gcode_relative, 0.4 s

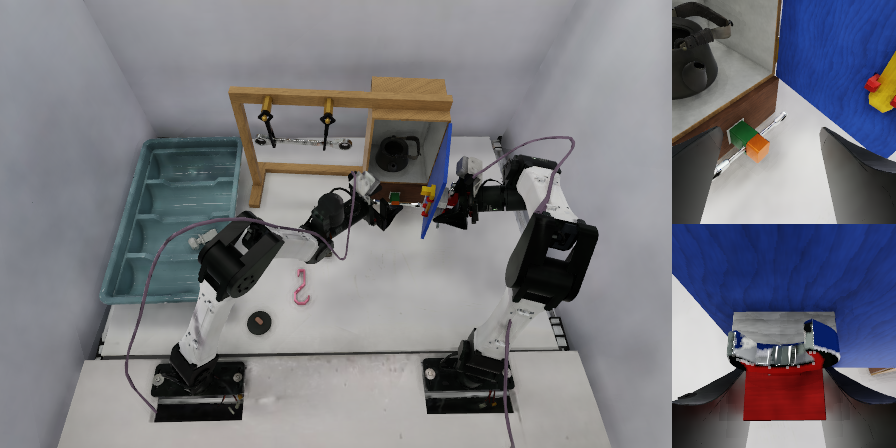R 342 -257 185, 22 91 -36, 97 -23 0, 46. L 405 -145 151, 57 -82 6, -82 -57 11, 81. Camera -167 10 942, 53 -2 -85, -2 -100 1

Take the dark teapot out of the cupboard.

T1 G91 G1 X0.0 Y0.0 Z0.0 A0.0 B0.0 C0.0 S0.8
T2 G91 G1 X19.3 Y3.4 Z-13.0 A2.9 B1.0 C14.3 S82.0
